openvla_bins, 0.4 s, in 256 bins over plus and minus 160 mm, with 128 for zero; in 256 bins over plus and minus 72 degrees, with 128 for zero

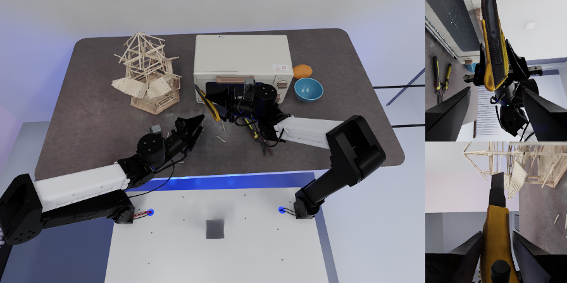R -12 -128 775, -95 -23 21, 7 50 86, 39. L -37 -54 735, 70 -61 37, 10 -44 -89, 64. Camera 847, -1 -47 -88

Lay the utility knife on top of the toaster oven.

163 68 135 163 155 110 60 87 148 134 147 83 185 189
